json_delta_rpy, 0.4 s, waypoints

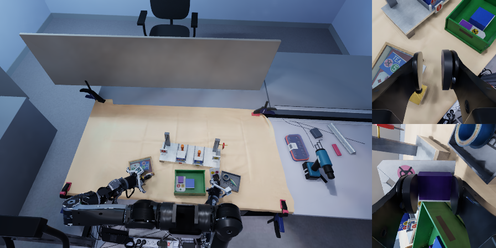R 277 -168 69, 90 -22 -39, -43 -23 -87, 38. L 244 215 165, 58 -63 -52, -74 -68 0, 22. Camera -143 1 1255, 55 2 -83, 5 -100 1

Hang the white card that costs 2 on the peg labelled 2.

{"right": {"position": {"x": 14.9, "y": -0.6, "z": 1.2}, "rotation": {"roll": 1.4, "pitch": -0.8, "yaw": -1.5}, "grip": 0.30}, "left": {"position": {"x": 0.1, "y": -0.2, "z": 0.1}, "rotation": {"roll": -0.1, "pitch": -0.1, "yaw": 0.0}, "grip": 0.25}}
